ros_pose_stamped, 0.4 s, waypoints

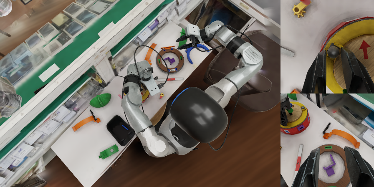R 269 -258 195, 50 65 -58, 79 -61 0, 31. L 235 -36 68, -24 6 -97, 23 97 0, 17. Camera 82 155 919, 18 -16 -97, -67 -74 0
right_pose: {position: {x: 0.2690, y: -0.2584, z: 0.1953}, orientation: {x: -0.797, y: -0.391, z: -0.412, w: 0.202}}
right_gripper: {position: 0.0312}
left_pose: {position: {x: 0.2347, y: -0.0365, z: 0.0679}, orientation: {x: -0.113, y: -0.986, z: -0.015, w: 0.125}}
left_gripper: {position: 0.0167}

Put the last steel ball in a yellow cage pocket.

right_pose: {position: {x: 0.2692, y: -0.2587, z: 0.1955}, orientation: {x: -0.797, y: -0.391, z: -0.413, w: 0.202}}
right_gripper: {position: 0.0315}
left_pose: {position: {x: 0.2368, y: -0.0370, z: 0.0719}, orientation: {x: -0.113, y: -0.986, z: -0.020, w: 0.121}}
left_gripper: {position: 0.0301}
